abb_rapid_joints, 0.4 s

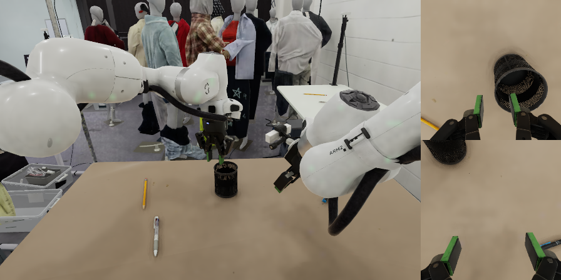R joints 18 -16 4 -158 1 173 -14, 472 -222 109, 48 18 -86, 58 -79 16, 82. L joints -27 37 -11 -70 7 106 -8, 600 -9 120, -1 0 -100, -51 -86 0, 37. Camera -141 -23 539, 91 3 -42, 2 -100 -4
T_ROB_R: MoveAbsJ [18.3,-16.2,3.6,-157.6,1.1,172.7,-13.5], vmax, fine, tool0;
T_ROB_R: g_MoveTo 82.2;
T_ROB_L: MoveAbsJ [-27.1,37.2,-11.0,-69.9,7.3,106.4,-7.9], vmax, fine, tool0;
T_ROB_L: g_MoveTo 36.6;

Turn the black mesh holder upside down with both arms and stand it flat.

T_ROB_L: MoveAbsJ [-27.1,38.0,-10.6,-74.0,7.6,111.7,-8.2], vmax, fine, tool0;
T_ROB_L: g_MoveTo 0.2;
